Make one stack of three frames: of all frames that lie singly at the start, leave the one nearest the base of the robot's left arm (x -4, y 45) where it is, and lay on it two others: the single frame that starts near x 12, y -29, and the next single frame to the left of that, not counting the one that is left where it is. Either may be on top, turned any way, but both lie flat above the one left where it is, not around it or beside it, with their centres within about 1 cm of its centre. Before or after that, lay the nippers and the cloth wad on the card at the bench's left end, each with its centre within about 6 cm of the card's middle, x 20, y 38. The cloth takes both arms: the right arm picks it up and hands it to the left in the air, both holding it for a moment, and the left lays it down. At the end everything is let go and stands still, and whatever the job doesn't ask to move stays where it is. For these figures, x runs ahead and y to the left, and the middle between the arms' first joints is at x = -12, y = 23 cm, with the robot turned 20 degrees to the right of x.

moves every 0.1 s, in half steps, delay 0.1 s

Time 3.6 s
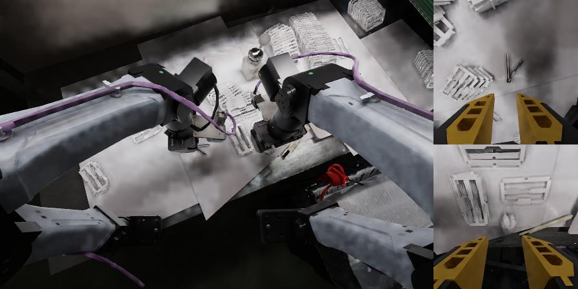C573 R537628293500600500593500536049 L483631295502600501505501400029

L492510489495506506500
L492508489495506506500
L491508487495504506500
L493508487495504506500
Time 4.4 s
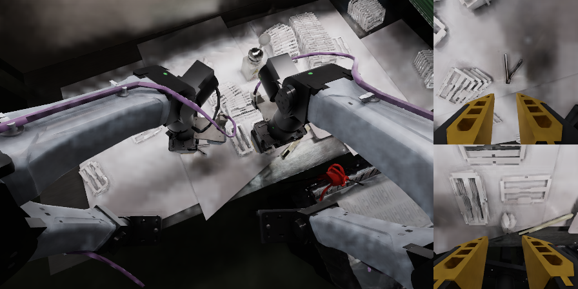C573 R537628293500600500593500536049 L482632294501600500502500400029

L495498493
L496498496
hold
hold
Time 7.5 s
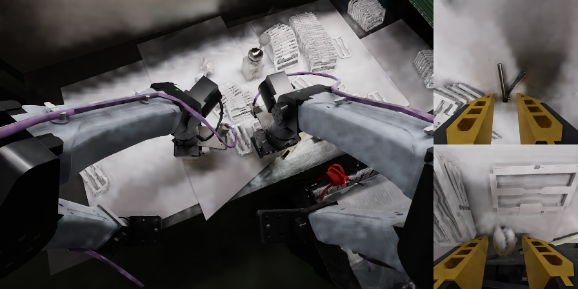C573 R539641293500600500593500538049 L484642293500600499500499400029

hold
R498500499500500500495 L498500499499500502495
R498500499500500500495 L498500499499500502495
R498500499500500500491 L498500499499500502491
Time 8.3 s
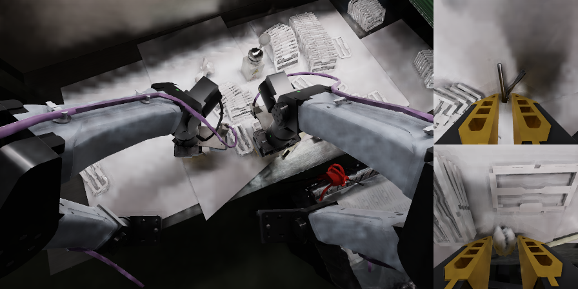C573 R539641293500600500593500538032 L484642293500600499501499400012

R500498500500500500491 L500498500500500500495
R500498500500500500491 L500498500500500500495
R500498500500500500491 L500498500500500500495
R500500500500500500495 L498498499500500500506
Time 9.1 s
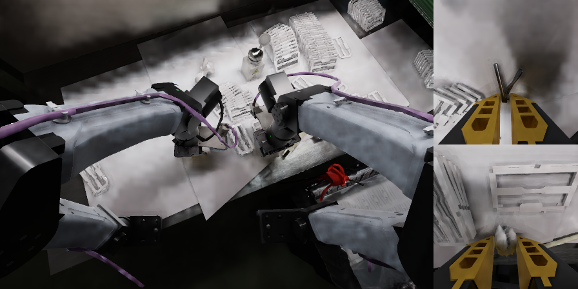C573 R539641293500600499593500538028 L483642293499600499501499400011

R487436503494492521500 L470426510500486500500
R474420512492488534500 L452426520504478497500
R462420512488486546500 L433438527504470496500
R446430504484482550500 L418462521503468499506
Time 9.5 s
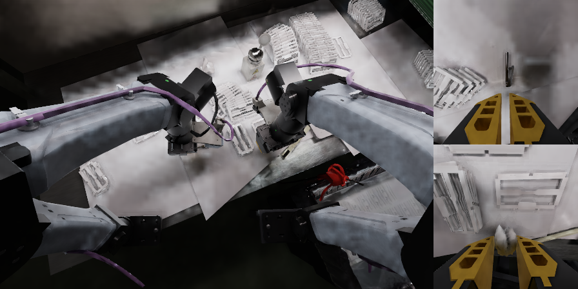C573 R538633295490599497591511540028 L478634294499600499509499400006

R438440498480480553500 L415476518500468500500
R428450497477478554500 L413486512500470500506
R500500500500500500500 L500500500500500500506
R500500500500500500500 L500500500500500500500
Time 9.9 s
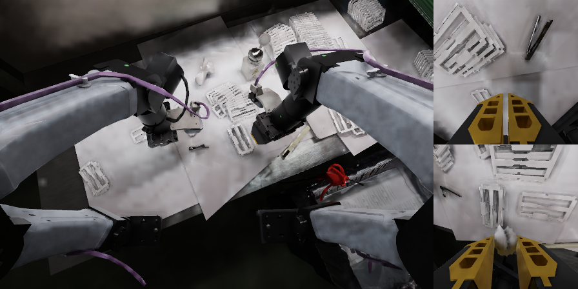C573 R531628296472595489584530545028 L466633298499600499527499404001

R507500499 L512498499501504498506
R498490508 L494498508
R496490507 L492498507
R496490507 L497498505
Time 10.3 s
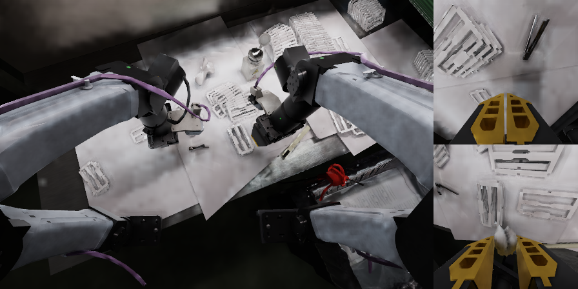C573 R533629295474596489585528545028 L468633297499600499523500403000

R496490507 L497498505
R496490507 L512498504501500498514
R496490507 L527498500501504498508
R496490507 L553496493501510498510
R498492504 L572494489501514498500
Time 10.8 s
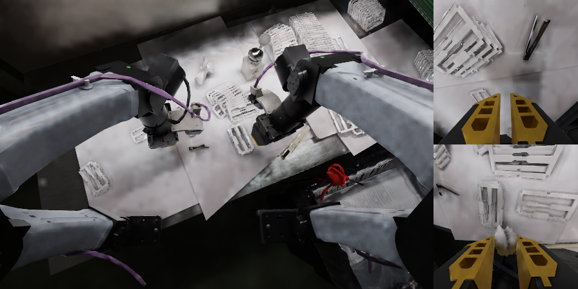C573 R532629296474596490585528545028 L470633296499600499522499403010

R497494501 L586494490501514498511
R499496497 L582494492502512496507
L558494496501506498500
L544508497499504497508
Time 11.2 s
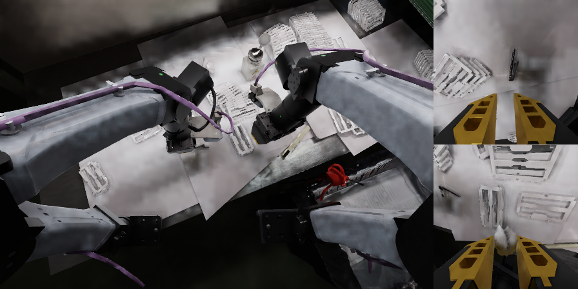C573 R532628296474596491585527545028 L482633293499600499513499401021

L538516501499504497508
L538524501502506496500
L539520506503508495500
L533518510505506494500
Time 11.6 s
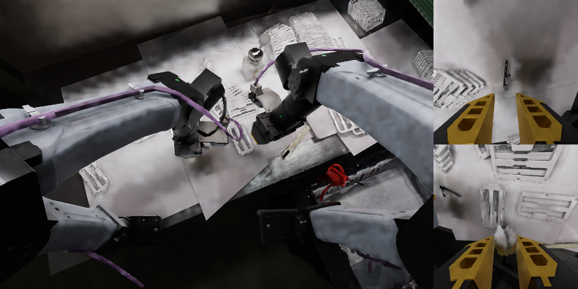C573 R532628296473596491585528545028 L485636292497600498511498401028

L525520508504506493500
L521520508503506495500
L518524505503506495500
L513526500500508496500
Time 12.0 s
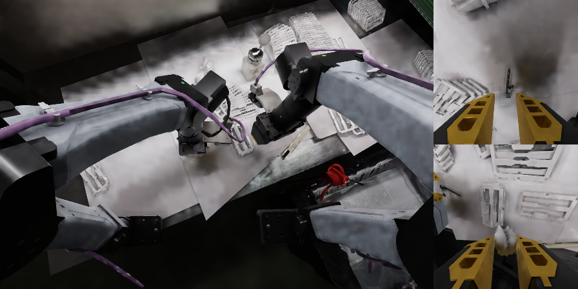C573 R532628296473596490585528545028 L486638294499600499510499401028

L513528497499508497500
L513520497499508497500
L513516497500508496500
L511510496500508496500
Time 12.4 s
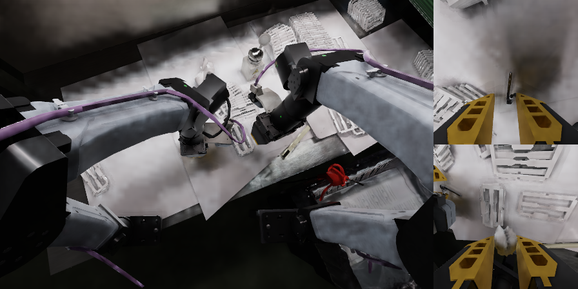C573 R532628296473596490585528545028 L487640294499600499510499401028

L511510496499508497500
L511508496499508497500
L511506496499508497500
L511506496499506497500
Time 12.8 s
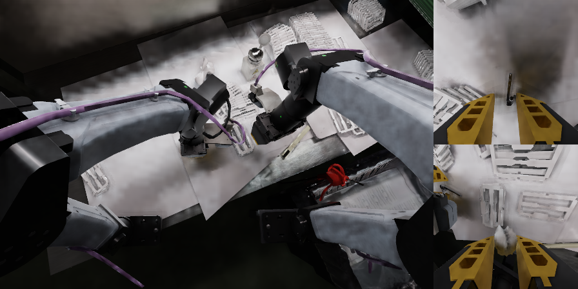C573 R532628296473596490585528545028 L487641294499600500510500400028

L506506496
L504504497
L502502496
hold
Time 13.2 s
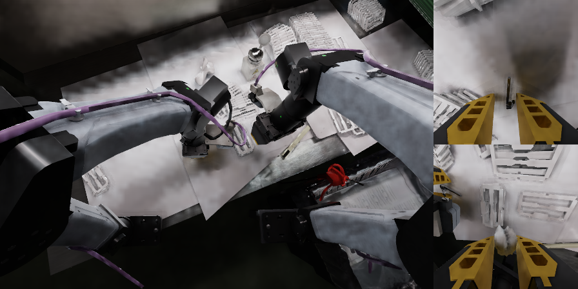C573 R532628296473596490585528545028 L488641293500600499507499400028

hold
hold
L500504496
L501508489
L500506491
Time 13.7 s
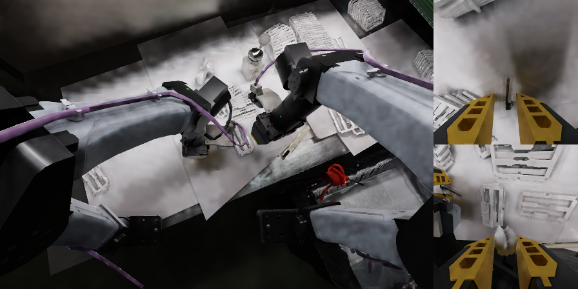C573 R532628296473596490585528545028 L488642293500600499507499400028

L500502496
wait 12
L499502497500498500495
L499502497500498500495
L500502496500498500494
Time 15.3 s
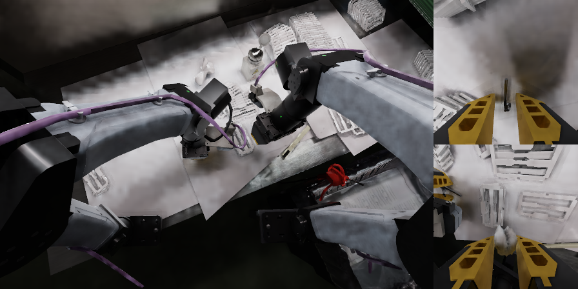C573 R532628296473596490585528545028 L488642293500600500506500400024

L498502495500498500494
L497502496500498500494
L497502496500498500494
L496502498499498502494
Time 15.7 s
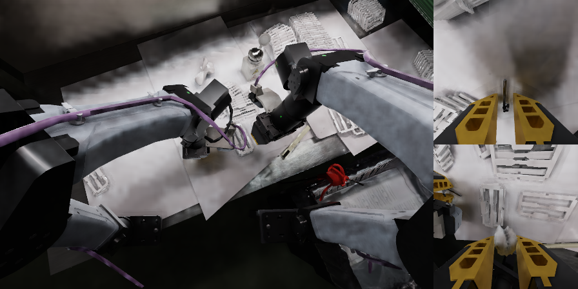C573 R532628296473596490585528545028 L488642292500600500506500400017

L496502498499498502494
L496502500499498502495
L496502500499498502495
L496502500499498502495
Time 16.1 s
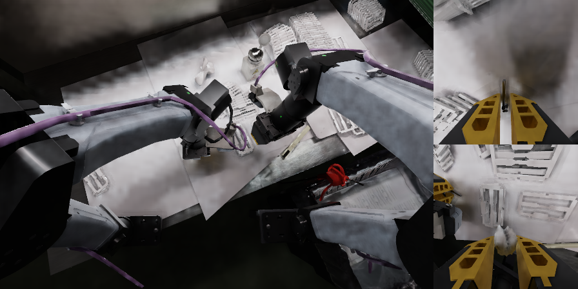C573 R532628296473596490585528545028 L488642292501600500506500400009

L496502500499498502495
L496502500499498502495
L496502500499498502495
L497502501499498502507
hold
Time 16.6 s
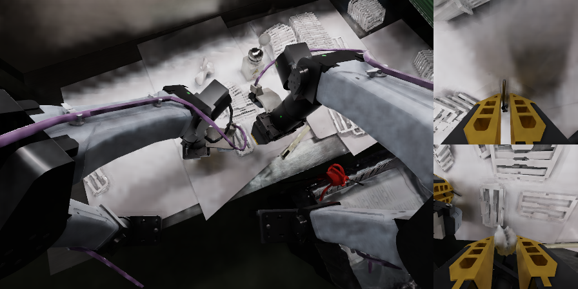C573 R532628296473596490585528545028 L488642292501600500506500400008

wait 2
L497490501
L498480499
L493462501499488502500
L486442502499476502500
L469430509500462500500
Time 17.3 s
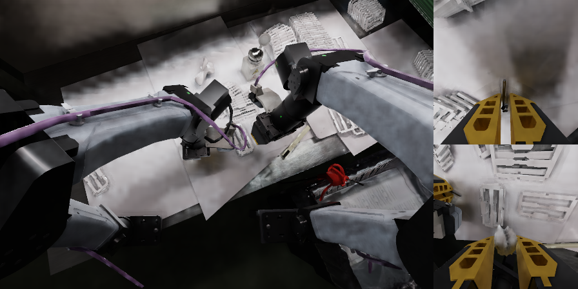C573 R532628296473596490585528545028 L487642291498600497510497401008

L461420520505452498500
L446426531509446496500
L440440530509444496500
L436454530508444497500
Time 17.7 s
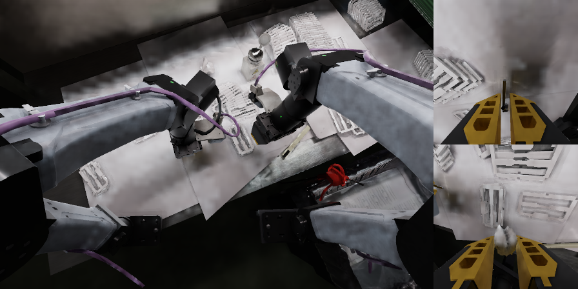C573 R532628296473596490585528545028 L480637292498600496532497405008

L432464524506446496500
R490498502496498507500 L428470518505446498500
R483494503495496515500 L426474514504446500500
R468490506490492524500 L428474518505446498500
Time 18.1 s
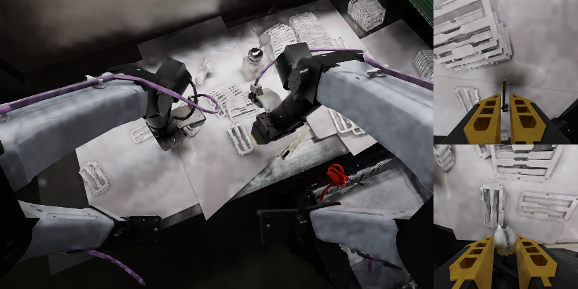C573 R531627296471595490584530545028 L468635297500600497561498421008

R459486506487488529500 L428474518505446498500
R449488503486484533500 L428474518507446499500
R447490498482482536500 L430472519507448499500
R445490497481482538500 L430472519507448499500
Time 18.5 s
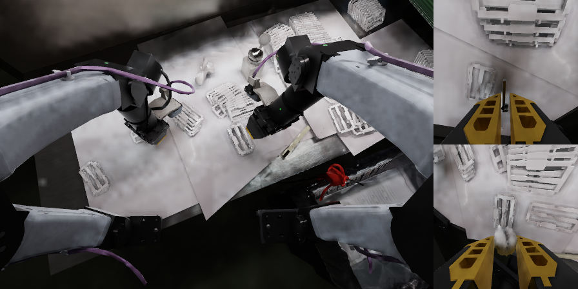C573 R527624298461591487579541546028 L458635299500600496579498439008

R445488497481480538500 L429472520507448499500
R444488496482482540500 L429472520506448501500
R443486494482482540500 L430474523506448501500
R443486494482482540500 L431476526506446501500
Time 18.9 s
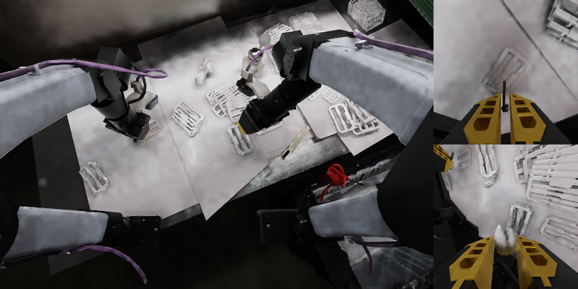C573 R519622300445581478566558548028 L445635301501600496595498467008

R442484495480480539500 L429478529506446501500
R445484494480482539500 L436490533506448501500
R446486491481482538500 L445498533508454502500
R454488486484486532500 L460500531508462502500
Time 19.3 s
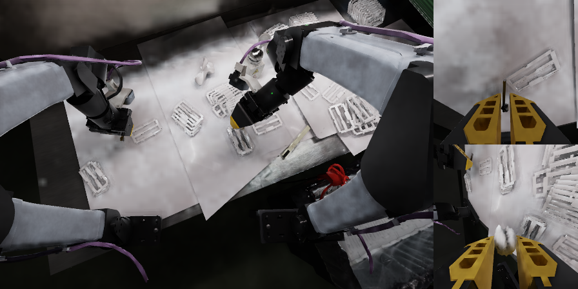C573 R512619302435569470553570548028 L435637302502600494600498495008

R462490487485488526500 L470502537512466504500
R468492488487488522500 L479504537513470505500
R471496490487490521500 L482506536513472505500
R475500487487490516500 L484506532513476505500
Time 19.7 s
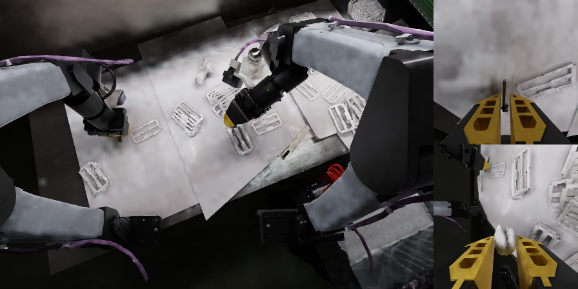C573 R509617302429562466544576548028 L432640303502600495599499510008

R478502487488492514500 L483506525512478504500
R481504488488492510500 L486506520510478503500
R486506488489494508500 L489508517507476504500
R488506489490494506500 L491508518507474504500
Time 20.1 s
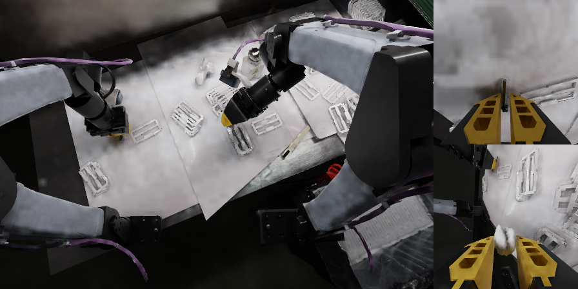C573 R507617302428559464540578548028 L431642304502600496598499520008

R488508487490496506500 L491504518507480504500
R488508489490496506500 L491498518508486502500
R491508491491496504500 L490496515508492502500
R495504493494498504500 L491496513508496502500
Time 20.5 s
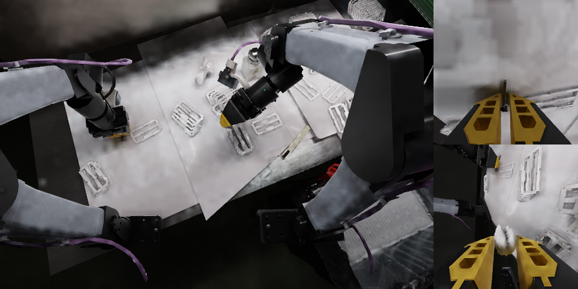C573 R506617301427557462538580546028 L431643305502600496596499528008

L491496513507498504500
L491496513505498503500
L492496512505498503500
L492496512505498503500
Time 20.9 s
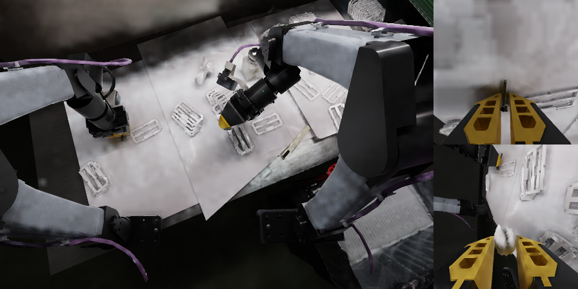C573 R506618301427555460537581545028 L431643305502600496596499529008

L494496513505500503500
L494496513505500503500
L495496511505500503500
L495496511
L495496511
L495496509
L495496509
L495496509
L496496507
L496496507
L498496508
L498496508
L496496507
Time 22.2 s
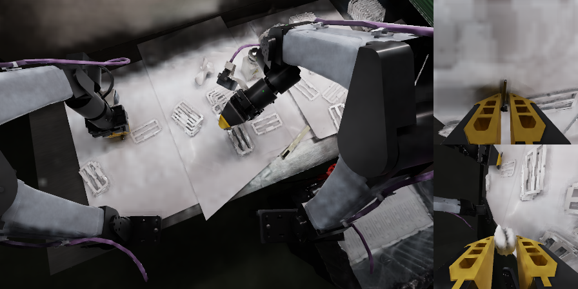C573 R506618301427555460537582545028 L431643306502600497595499530008

L497496505
L497496505
L497496505
L497496505
L498498504
L498498504
hold
L501498494
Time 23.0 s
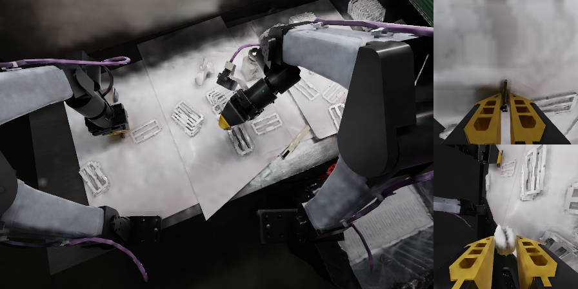C573 R506617301427555460537582545028 L430643307501600500595499530008

L503498490
L503498490
L503498490496500498518
L504498493498500499518
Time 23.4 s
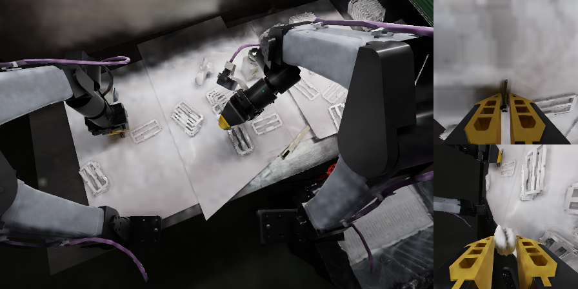C573 R506617301427555460537582545028 L430643307501600500596499530014

L503498495498500499511
L503498495
L503498495
L503498495
L503484495
L503468495
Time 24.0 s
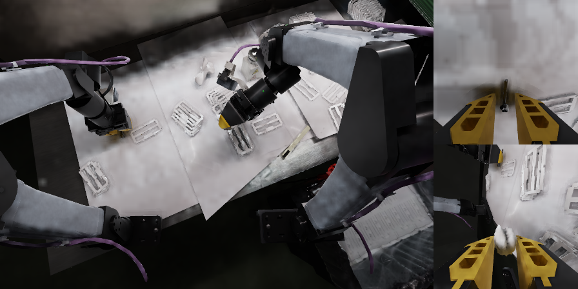C573 R506617301427555460537582545028 L430643307501600500595499530025

L507444495505508498500
L513422500515516496500
L525414504528526494513
L539416502533534492513
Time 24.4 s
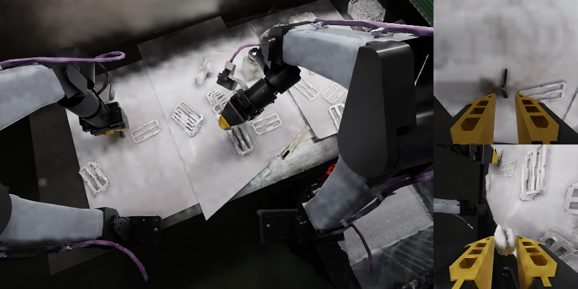C573 R506617301427555460537582545028 L430634306500600507597498526031

L560436492535540488520
L580458480531544487514
L594474478530546484520
L596478488535544484513
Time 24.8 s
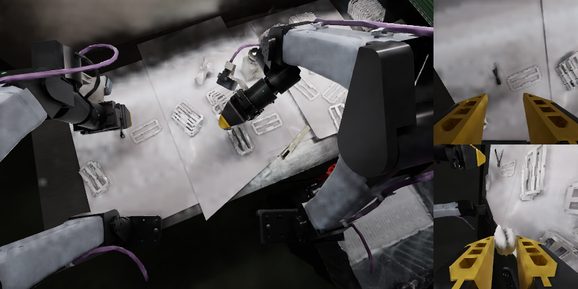C573 R506617301427555460537582545028 L438624302504597523599494508056

L596478497539544484520
L595478503544542484514
L597474508546542485507
L596472510548542484500
